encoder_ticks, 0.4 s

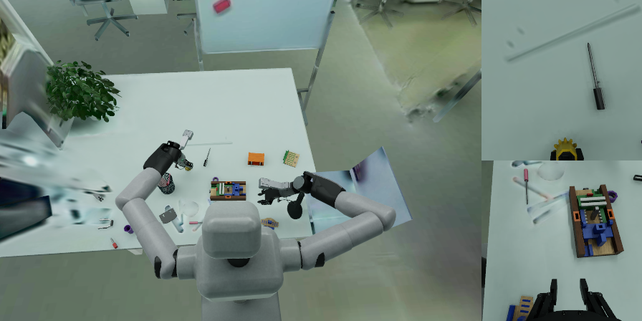R joints 94 72 -123 -113 51 12 33, 344 -127 119, 12 65 -75, 99 -16 2, 31. L joints -82 35 103 -59 -98 56 3, 580 251 66, 23 -9 -97, -36 -93 0, 28. Camera -170 4 1345, 51 -3 -86, -6 -100 0
3115,2865,654,761,2629,2187,2419,31,1112,2449,3224,1376,936,2689,2082,28

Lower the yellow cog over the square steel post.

3105,2894,644,767,2616,2130,2450,32,1027,2475,3297,1182,1125,2662,1888,0
